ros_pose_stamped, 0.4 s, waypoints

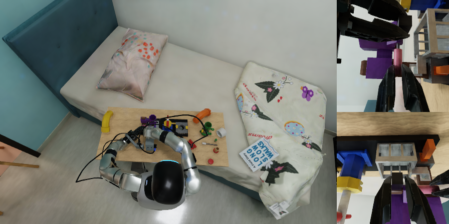R 333 93 188, 47 1 -88, -1 100 0, 19. L 345 152 190, 73 -69 1, 1 0 -100, 10. Camera -105 -14 1226, 48 1 -87, 6 -100 2
right_pose: {position: {x: 0.3334, y: 0.0928, z: 0.1881}, orientation: {x: -0.006, y: 0.970, z: 0.004, w: 0.244}}
right_gripper: {position: 0.0187}
left_pose: {position: {x: 0.3452, y: 0.1520, z: 0.1901}, orientation: {x: -0.276, y: 0.649, z: -0.651, w: 0.283}}
left_gripper: {position: 0.0097}

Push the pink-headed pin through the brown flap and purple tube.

right_pose: {position: {x: 0.3336, y: 0.0935, z: 0.1888}, orientation: {x: -0.006, y: 0.970, z: 0.005, w: 0.244}}
right_gripper: {position: 0.0182}
left_pose: {position: {x: 0.3416, y: 0.1382, z: 0.1888}, orientation: {x: -0.267, y: 0.654, z: -0.655, w: 0.268}}
left_gripper: {position: 0.0000}
